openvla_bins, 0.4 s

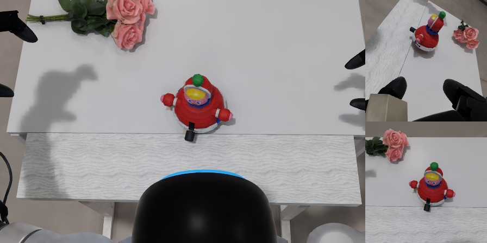R 287 -64 693, -79 9 60, -18 -98 -8, 49, tips -12 47 129, -16 105 126, -48 36 55. L -244 -87 623, 66 30 69, 35 -93 7, 73, tips 25 41 125, 24 126 131, 51 47 52. Camera 845, -6 -35 -93

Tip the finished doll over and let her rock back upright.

done
